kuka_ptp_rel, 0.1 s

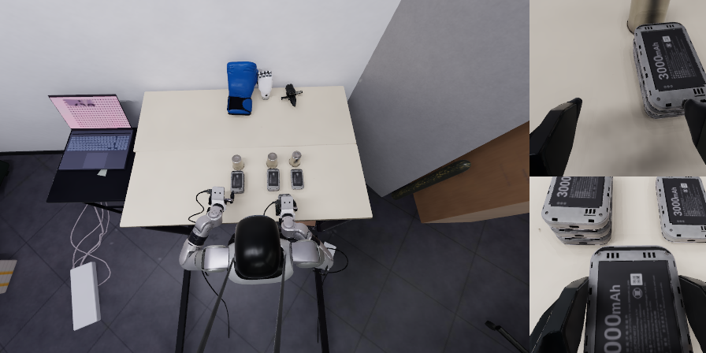R joints 1 -31 27 -50 59 46 -66, 232 -120 52, 80 -3 -60, -2 -100 3, 63. L joints -6 44 -4 -40 -72 53 42, 286 160 76, 81 -11 -58, -14 -99 0, 73. Camera 0 -15 1006, 35 -2 -94, -6 -100 0

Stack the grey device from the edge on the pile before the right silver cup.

R: PTP_REL {A1 -1.81, A2 -2.81, A3 -4.42, A4 5.83, A5 1.52, A6 -0.84, A7 6.43}
R: GRIP(51.6)
L: GRIP(72.6)
